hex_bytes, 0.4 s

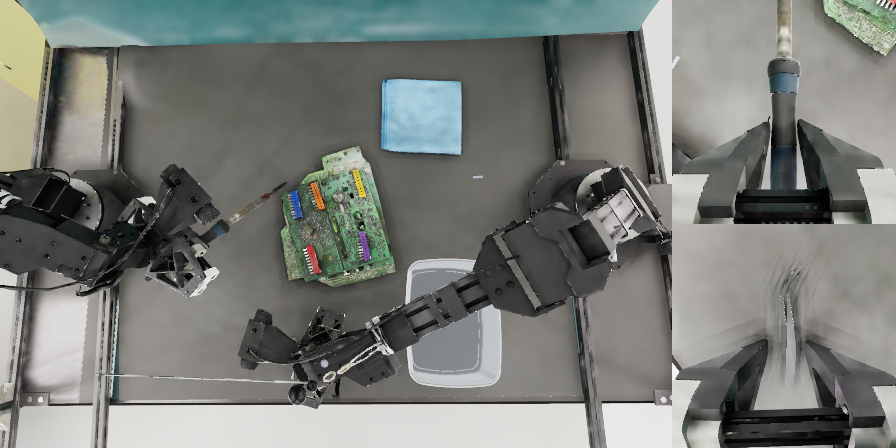R -48 800 -81, -6 100 -1, 28 2 96, 24. L -228 663 98, 23 94 23, 69 0 -72, 18. Camera 813, -2 98 19, 100 2 0

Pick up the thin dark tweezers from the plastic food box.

80083F7C6A03CDA8C69C5800800800800800800FFF
